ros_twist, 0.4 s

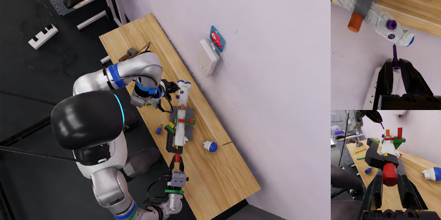R 214 -109 105, 38 91 -15, 92 -39 -7, 22. L 294 157 177, 77 11 -63, -32 92 -23, 14. Camera 148 -161 1067, 8 26 -96, 95 -30 0

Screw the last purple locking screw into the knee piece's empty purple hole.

right_twist: {linear: {x: 0.000, y: 0.000, z: 0.000}, angular: {x: 0.00, y: 0.00, z: 0.00}}
right_gripper: {position: 0.000}
left_twist: {linear: {x: 0.000, y: 0.000, z: -0.005}, angular: {x: 0.00, y: 0.00, z: 0.00}}
left_gripper: {position: 0.000}
